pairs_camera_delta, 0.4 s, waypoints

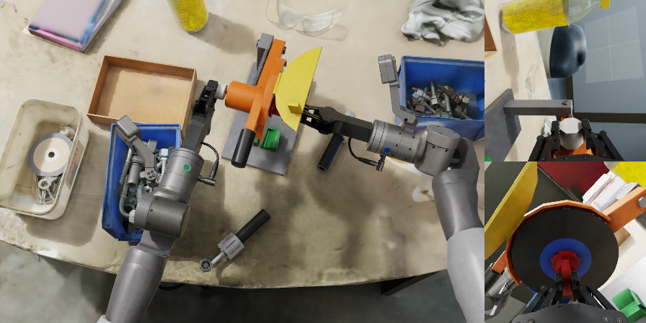R 95 -90 1011, -95 -29 10, 21 -37 91, 10. L -54 -126 1025, 28 -85 45, 4 -46 -89, 28. Camera 1100, 0 -34 -94

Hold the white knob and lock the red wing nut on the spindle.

R: position x=-3 y=+1 z=-1 rotation rx=-13.0 ry=-3.9 rz=+1.1 grip=-10 | L: position x=+5 y=+2 z=-1 rotation rx=+0.1 ry=+0.4 rz=+0.7 grip=-28
